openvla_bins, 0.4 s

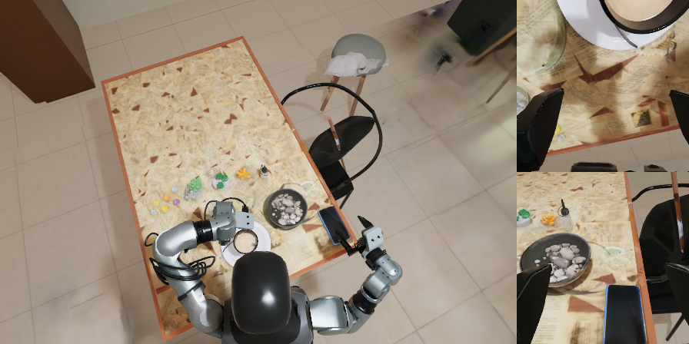R 281 164 898, -45 -64 62, 89 -37 25, 82. L -113 187 932, -12 47 88, 5 88 -47, 81. Camera 1082, 0 -43 -90

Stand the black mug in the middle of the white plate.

128 128 128 128 128 128 255 124 128 127 128 126 126 254
